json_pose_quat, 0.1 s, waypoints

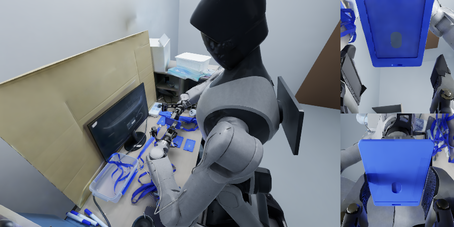R 305 -161 207, 8 100 -5, 13 -6 -99, 64. L 273 -125 203, -10 -99 5, -12 6 99, 80. Camera 72 552 856, 26 -75 -61, -94 -33 0
{"right": {"position": [0.305, -0.161, 0.207], "rotation": [0.686, -0.723, -0.017, -0.075], "gripper": 0.064}, "left": {"position": [0.273, -0.125, 0.203], "rotation": [0.725, 0.684, -0.079, 0.011], "gripper": 0.080}}

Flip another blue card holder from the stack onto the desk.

{"right": {"position": [0.305, -0.162, 0.208], "rotation": [0.687, -0.723, -0.017, -0.074], "gripper": 0.059}, "left": {"position": [0.274, -0.127, 0.203], "rotation": [0.726, 0.683, -0.077, 0.011]}}
